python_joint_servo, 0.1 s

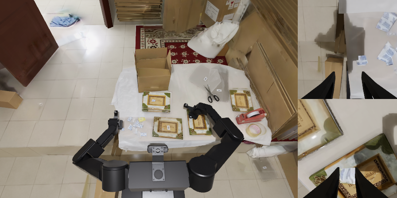R joints -58 47 71 -65 -61 38 59, 508 -310 94, 14 19 -97, 84 -55 1, 25. L joints 29 -42 -45 99 46 39 -78, 436 283 75, 27 2 -96, 1 -100 -1, 42. Camera -151 50 1344, 55 -1 -83, -2 -100 0
right.servo_j([-1.020, 0.814, 1.244, -1.140, -1.071, 0.667, 1.033])
right.gripper.move(0.025)
left.servo_j([0.506, -0.729, -0.783, 1.728, 0.806, 0.681, -1.353])
left.gripper.move(0.042)

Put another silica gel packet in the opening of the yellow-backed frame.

right.servo_j([-0.993, 0.836, 1.228, -1.075, -1.045, 0.709, 1.015])
right.gripper.move(0.022)
left.servo_j([0.560, -0.662, -0.869, 1.718, 0.791, 0.828, -1.371])
left.gripper.move(0.043)
